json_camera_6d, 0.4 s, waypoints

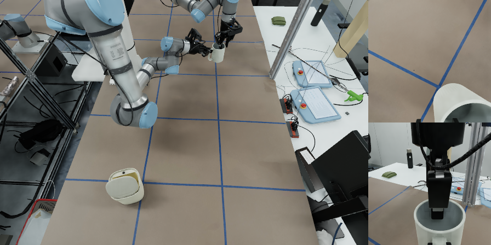R 158 -445 1245, 83 -8 55, 42 75 -51, 19. L 247 -478 1270, 1 56 83, -91 36 -23, 42. Camera 1020, -1 -56 -83
{"right": {"position": [0.158, -0.445, 1.245], "rotation": [0.372, -0.655, -0.658, 0.416, 0.751, -0.512], "gripper": 0.019}, "left": {"position": [0.247, -0.478, 1.270], "rotation": [0.421, 0.747, -0.514, -0.907, 0.356, -0.226], "gripper": 0.042}}

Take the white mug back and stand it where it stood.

{"right": {"position": [0.158, -0.445, 1.245], "rotation": [0.372, -0.655, -0.658, 0.416, 0.751, -0.512], "gripper": 0.000}, "left": {"position": [0.246, -0.477, 1.272], "rotation": [0.421, 0.748, -0.513, -0.907, 0.358, -0.223], "gripper": 0.000}}
